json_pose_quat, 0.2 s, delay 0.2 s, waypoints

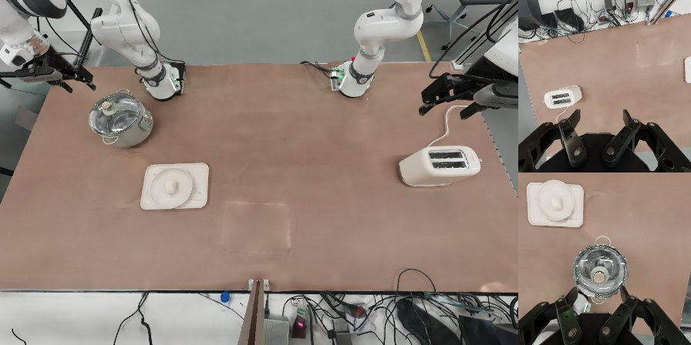R 252 -679 302, 1 0 -100, 13 -99 0, 84. L 533 448 515, 3 1 -100, -13 -99 -1, 84. Camera 827 29 935, -34 -2 -94, 0 100 -2
{"right": {"position": [0.252, -0.679, 0.302], "rotation": [0.002, 0.998, 0.067, 0.002], "gripper": 0.084}, "left": {"position": [0.533, 0.448, 0.515], "rotation": [0.005, -0.998, 0.063, -0.015], "gripper": 0.084}}

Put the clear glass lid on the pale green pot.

{"right": {"position": [0.252, -0.678, 0.304], "rotation": [-0.001, 0.998, 0.067, 0.001], "gripper": 0.085}}
